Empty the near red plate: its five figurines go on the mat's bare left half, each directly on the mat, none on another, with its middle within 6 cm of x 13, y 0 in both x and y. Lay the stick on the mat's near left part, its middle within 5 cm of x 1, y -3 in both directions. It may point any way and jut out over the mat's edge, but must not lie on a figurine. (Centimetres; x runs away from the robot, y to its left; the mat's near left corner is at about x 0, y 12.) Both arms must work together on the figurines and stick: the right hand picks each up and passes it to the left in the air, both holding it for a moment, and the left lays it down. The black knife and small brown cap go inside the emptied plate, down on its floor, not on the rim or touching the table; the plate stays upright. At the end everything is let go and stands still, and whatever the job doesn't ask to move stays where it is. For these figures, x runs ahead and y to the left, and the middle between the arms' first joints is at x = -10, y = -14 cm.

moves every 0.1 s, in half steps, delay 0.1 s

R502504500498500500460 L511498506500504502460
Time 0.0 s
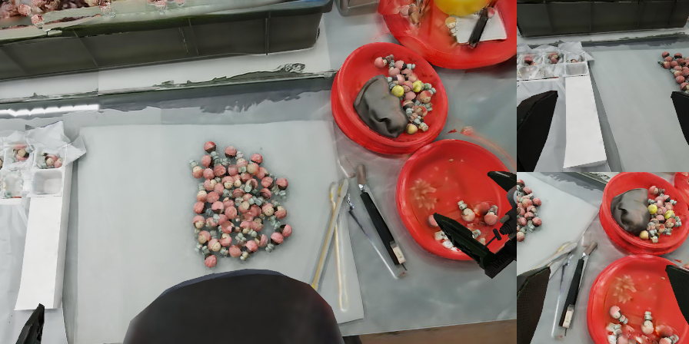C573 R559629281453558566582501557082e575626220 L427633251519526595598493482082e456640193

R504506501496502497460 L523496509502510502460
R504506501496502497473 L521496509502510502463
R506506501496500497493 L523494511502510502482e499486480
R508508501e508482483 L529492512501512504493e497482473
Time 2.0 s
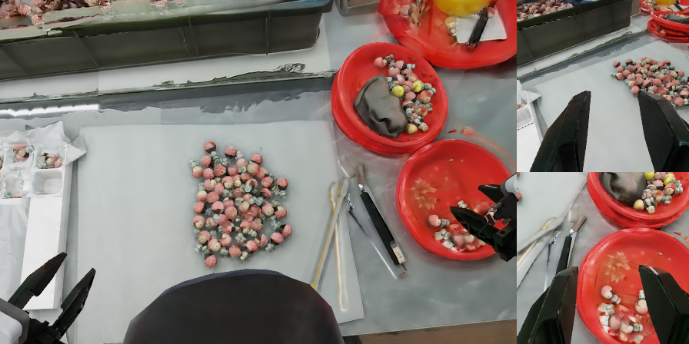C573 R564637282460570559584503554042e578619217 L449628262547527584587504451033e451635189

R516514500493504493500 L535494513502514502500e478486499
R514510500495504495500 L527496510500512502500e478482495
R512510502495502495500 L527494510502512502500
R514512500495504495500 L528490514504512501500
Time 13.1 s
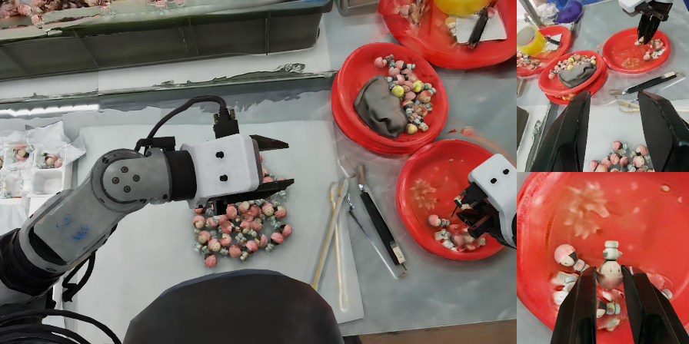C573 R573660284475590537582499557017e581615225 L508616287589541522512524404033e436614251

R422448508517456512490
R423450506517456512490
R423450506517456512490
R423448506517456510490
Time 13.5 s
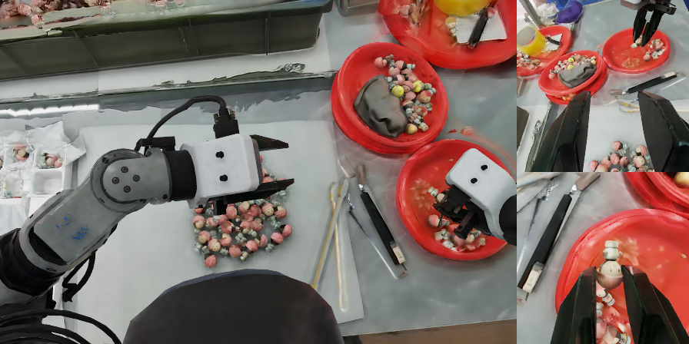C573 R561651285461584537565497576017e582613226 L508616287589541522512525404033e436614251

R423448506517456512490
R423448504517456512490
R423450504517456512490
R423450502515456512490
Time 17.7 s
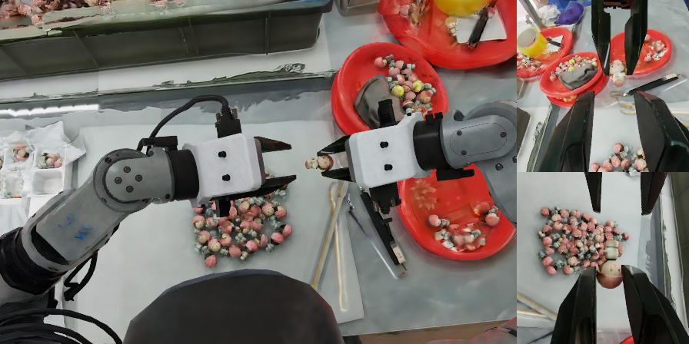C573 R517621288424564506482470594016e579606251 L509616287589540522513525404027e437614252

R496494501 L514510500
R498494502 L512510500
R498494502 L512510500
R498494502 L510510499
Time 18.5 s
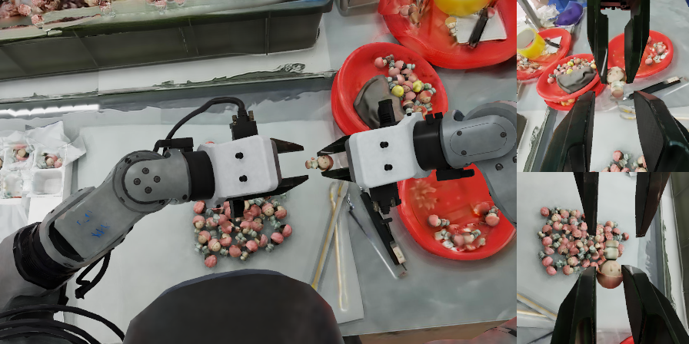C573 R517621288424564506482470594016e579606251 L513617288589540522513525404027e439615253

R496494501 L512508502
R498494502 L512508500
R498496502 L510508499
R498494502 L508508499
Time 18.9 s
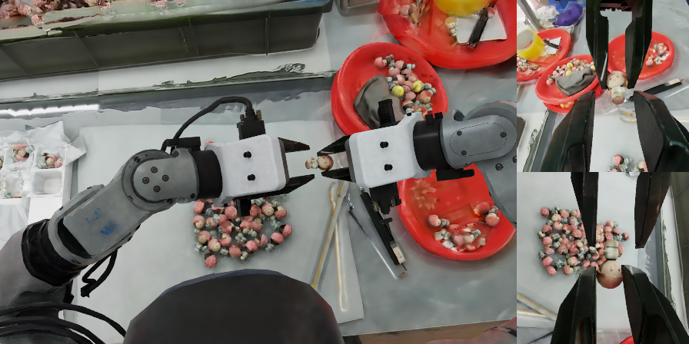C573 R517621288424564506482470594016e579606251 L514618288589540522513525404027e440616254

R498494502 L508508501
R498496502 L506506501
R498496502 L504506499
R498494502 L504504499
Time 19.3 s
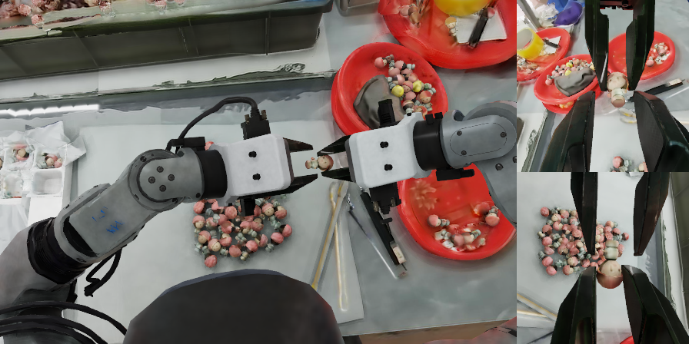C573 R517621288424564506482470594016e579606251 L515618289589540523513525404027e441616255

R498494502 L504504497
R498494502 L503504496498500500474
R498494502 L502502498498500500474
R498494502 L503502496498502500486
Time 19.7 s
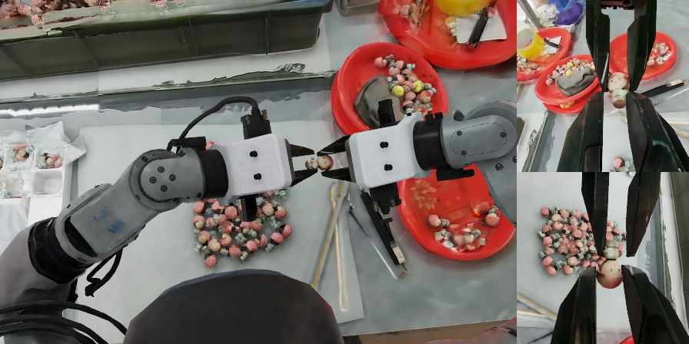C573 R517621288423564506482470594016e579606251 L515619289589540523513525404012e441616255

R496496499 L503502496498500500491
R496496501 L501502496498500500491
R496496501 L500504498498500500491
R498498500 L500504498
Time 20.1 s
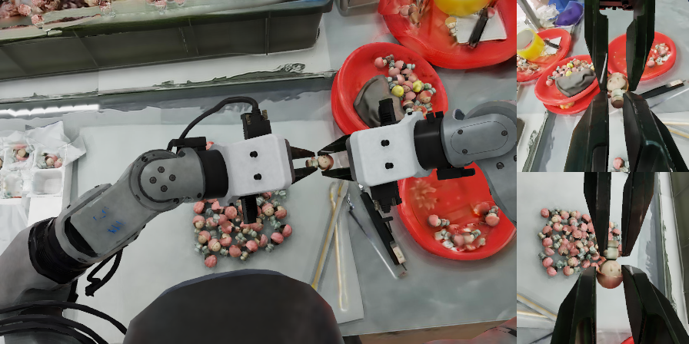C573 R517621288423564506482470594016e579606251 L515618289589540523513525404010e441616255

R498498500 L500504498
L503504496
L502504498
L502504498
L500504498
L501504496
L503504496
L503504496
L502506498
L503504496
L503506496
L503506496
L503504496
L503506496
L503506496
L503506496
L503506496
L503506496
L501506496
L501506496
L503506496
L503506496
L501506496
L501506496
R500500500502500500514 L503506494
R500500500502500500514 L503506494
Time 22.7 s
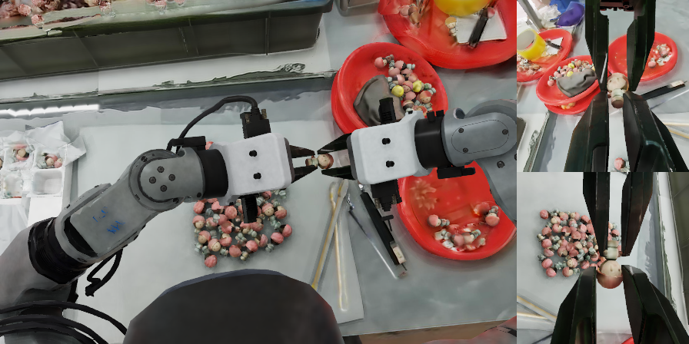C573 R517621288423563506483470594017e579606252 L515618289589539524514525404010e441616255

R500500500500500498511 L501506494
R503508496 L501504496
R503508496 L501502496
R504510497495500495500 L501502496
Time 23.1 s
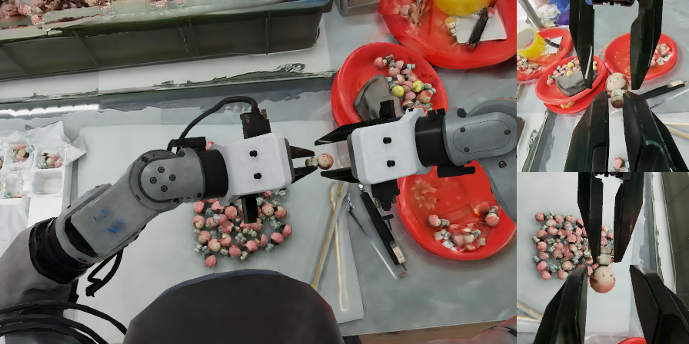C573 R516619289422562507483468593029e579606252 L515619289589540523514525404010e441616255

R504510497 L503502496
R516508498497502494500 L495502495
R528508500497502494500 L489500492
R536510499500506488507 L481502491498500502492
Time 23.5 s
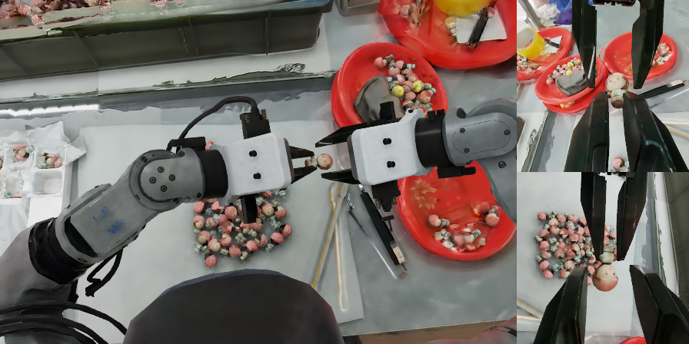C573 R517620288422562506482469593029e579606251 L515619289589540524514525404010e441616254

R538514501502508484507 L479502491
R538516499503510480500 L477506491496500501492
R534516498502508482500e513474476 L479504491
R533518498502510482500e511472475 L479506491496498499492
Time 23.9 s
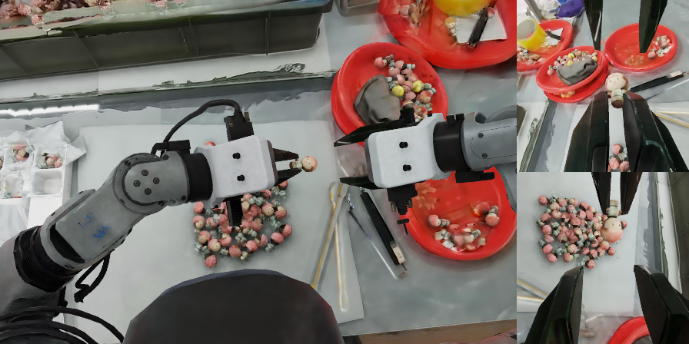C573 R523621288427567510485469594035e581604248 L511620289588542524515524404010e438616252

R529518496502510482500 L475510491
R525518495502508484500 L473512490496498499492
R527520497501510480500 L473512492498498500492
R527522497501510480500 L477512493498498500492
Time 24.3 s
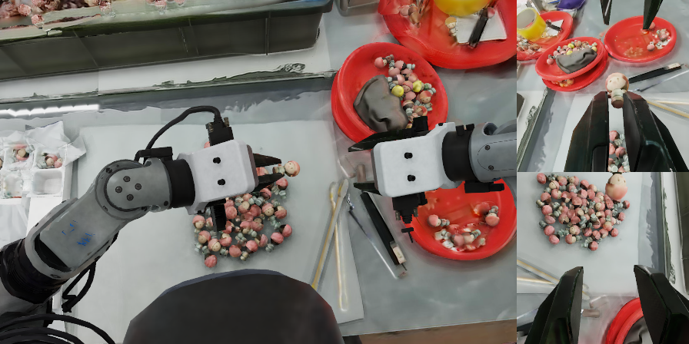C573 R527624288433572515487468594035e582601244 L506622288587543526518521404009e435617248

R527522497501512480500 L477512493498498502492
R529522498500512482500 L476514495498496502492
R529522498500512482500 L474516497496496501492
R529522498500510482500 L474516495496496501492
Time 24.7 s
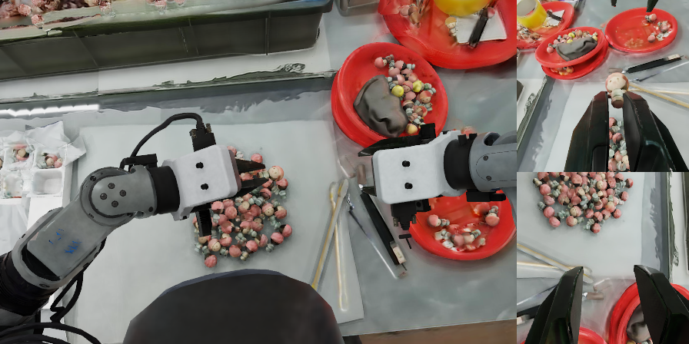C573 R530627287440578519489468594035e583601242 L501625287586544527520519404009e432617244

R529522498500510484500 L474516497496496501492
R524516499498510488500e504486488 L480512497
R525518497498510488500e504484488 L480512495498498500492
R525518495498510486500 L476514497498496500492
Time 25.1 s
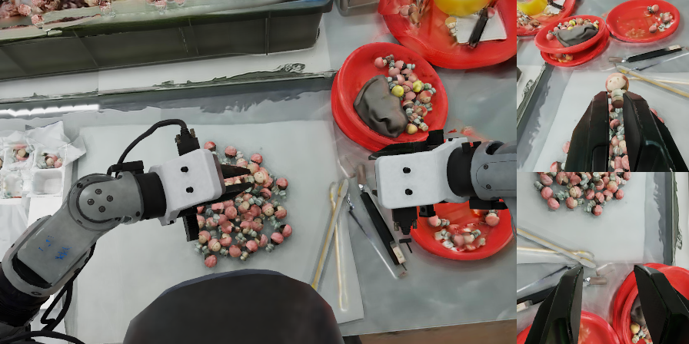C573 R534629287447582523491468594035e584600240 L497628286585545528523516404009e430618240

R525520495498508486500 L472518496498496502492
R527520495498510486500 L474516497498496502492
R529522496498510484500 L472516498496496501492
R525518497498508488500 L480512497
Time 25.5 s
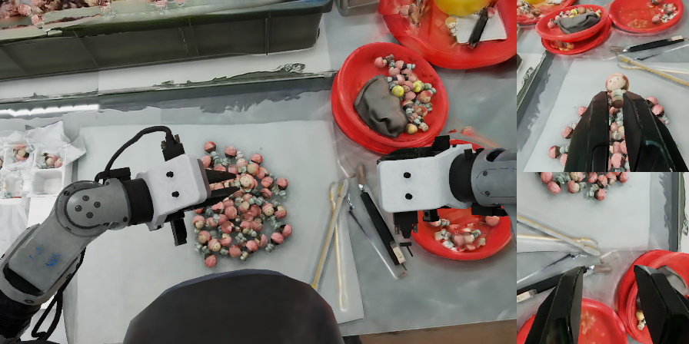C573 R537631286453585525493468595035e584599238 L492631286583547529526514404009e428618236

R525518497498508488500 L480512499498496502492
R527518497496510487500 L478514497498496502492
R529522494496510487500 L470518496496494501492
R529522494496510487500 L470518496496496501492
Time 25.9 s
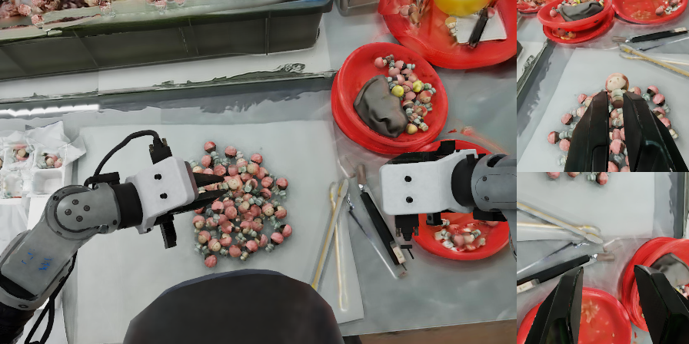C573 R540633286458587526495469595035e584599237 L488634286582548531528512405009e427618233

R531522494496510487500 L472518498496496501492e497508479
R525518495495508489500 L480512499e500508486
R525518495495508489500 L480512499498496502492
R525520493493506489500 L476514497498496502492
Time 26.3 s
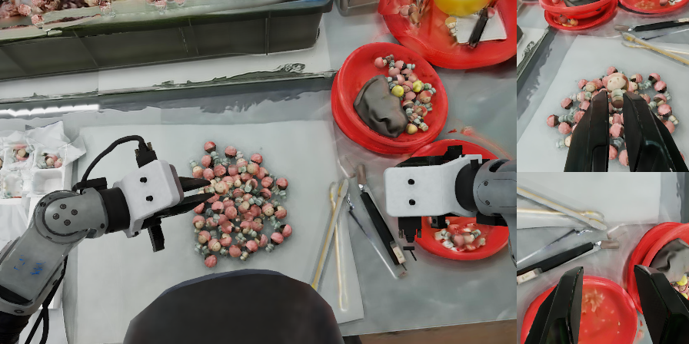C573 R543636286463589527497470595035e584599235 L484637286581549532531510405009e426619230

R529524492493508489500 L470518496496496501492
R529524492493508489500 L470518496496496501492
R529524492493508489500e501488492 L470518496496494501492
R525518493493506491500e501486494 L478514497
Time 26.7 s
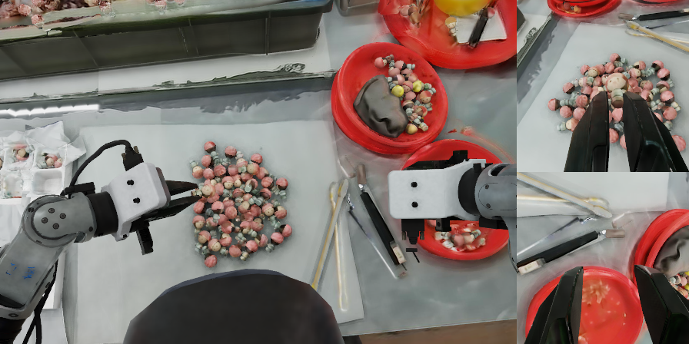C573 R546638285468591527499471596035e585599234 L479640285580551533534508406009e425618227

R523516495493504491500 L478514497498496502492
R523516495493506493500 L476514497498496502492
R527522491491506491500 L473520494496496503492
R530526490489506491500 L472518496496496501492
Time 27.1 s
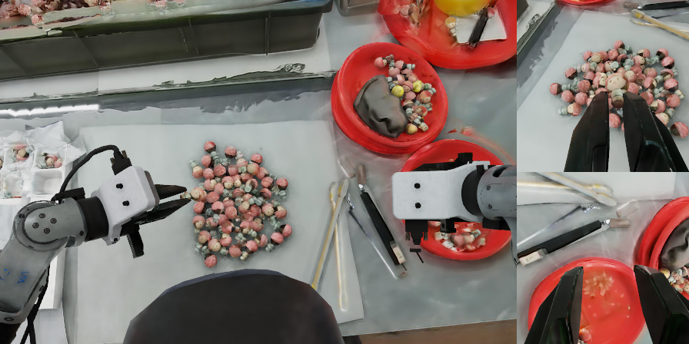C573 R549640284471592526499473596035e585597234 L475643285578552534537506407009e425618224

R531524492491506491500 L472520496496496501492
R525520491491506493500 L478514497
R526520489491504493500 L476514497496496503492
R528522490489504492500 L474516495496496503492
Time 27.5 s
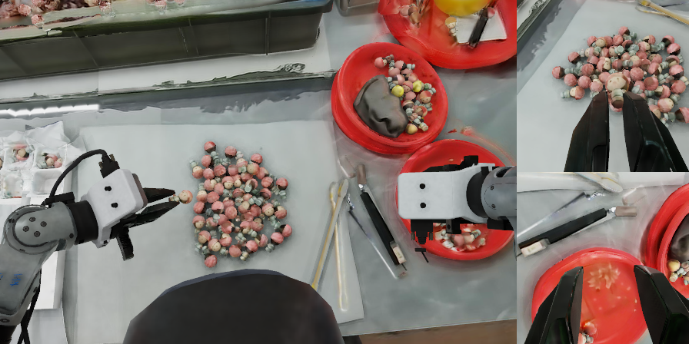C573 R552642284473593524500475597035e585597233 L471646285577553535539505408009e425618223

R530526488489504492500 L471520494494496503492
R532526488487504492500 L471520494494496501492
R532526488487504492500 L470520496496494501492
R526520489489504492500 L478516495
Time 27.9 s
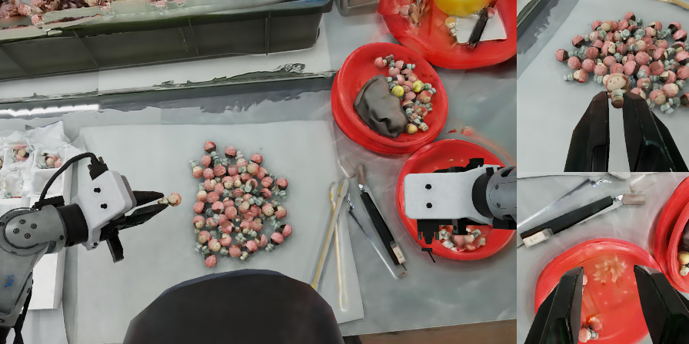C573 R555645284475595521501479598035e585597232 L467649284575555536542502409009e425618221

R526522487489504492500 L478514495498498502492
R528524486487502492500 L478518495496498501492
R534526486485502492500 L473524494494496503492
R534526486485502492500 L474526495494496501492
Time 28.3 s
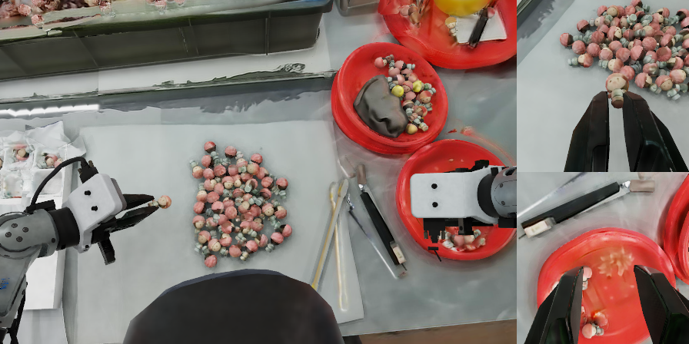C573 R558647283477596517502483598035e585597232 L463652284574557537544501410009e425618220

R530524486487502492500 L479522493494496501492
R530524486487502492500 L485524492
R530524486485502494500 L489524492e507516495
R532524486485500494500 L491524493496500499492
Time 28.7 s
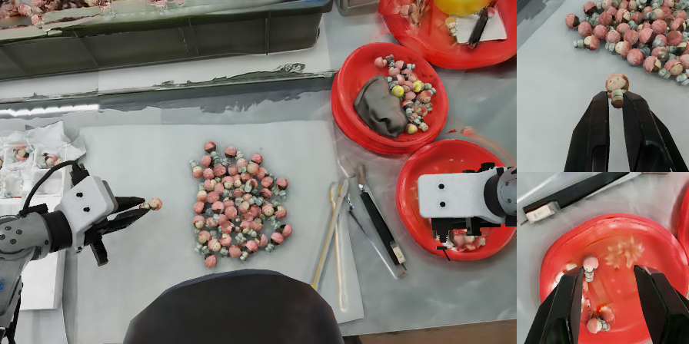C573 R562650282478597513502488599035e585597233 L459656284572558538546500411009e425619220

R528522486485500494500 L491522495
R526520485487500494500 L488518496498498502492
R522516487489502494500 L493516495
R520518488491502495500e497486508 L497514494
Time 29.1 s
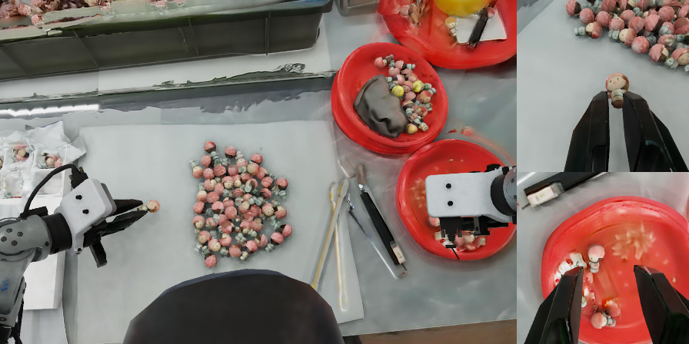C573 R566653282479598508502493600035e584596234 L457659284572558538547499412009e426622220

R517518490491500495500e497486510 L501514492
R515520490490500497500 L501514492
R514520486490502497500 L501514492
R514518486491502495500 L501512492
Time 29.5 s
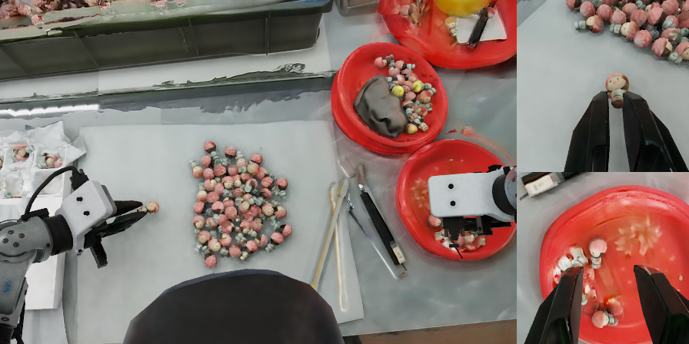C573 R567655281480598505501495600035e584595236 L457661284571558539548500412009e426622220

R514516488491502495500 L503512492
R513514490493502495500 L503510492
R514514488492502497500 L503510492
R514514488492500497500 L501510494
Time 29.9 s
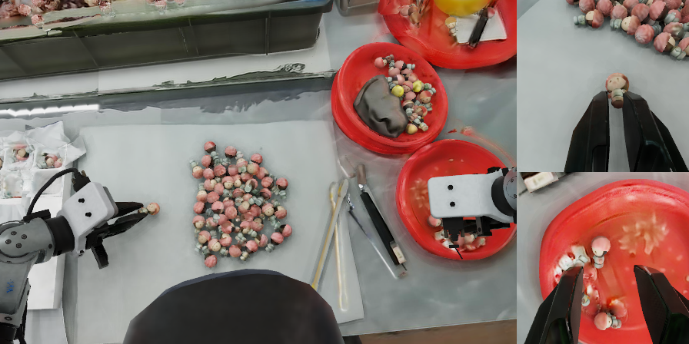C573 R568657281481598504501496600035e584595236 L457662284571559539548500412009e427623220

R513514490493500495500 L501510494
R513512490493502495500 L501508494
R514514488493502495500 L503506494
R511514489495502495500 L505506495
